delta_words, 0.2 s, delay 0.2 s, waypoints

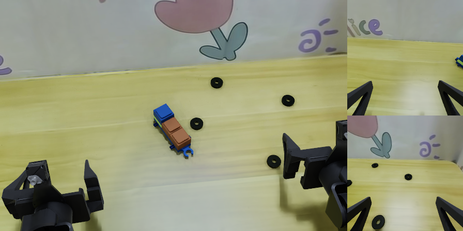R 250 670 383, -15 32 93, 99 1 15, 99. L -198 671 314, -15 33 93, 99 -2 16, 99. Camera 755, 0 84 54, 100 0 0

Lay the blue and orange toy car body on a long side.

R left 26 down 23 near 15 tipnear 13 ccw 8 tipright 3 close 26 L right 59 up 4 away 49 tipnear 25 cw 21 close 15
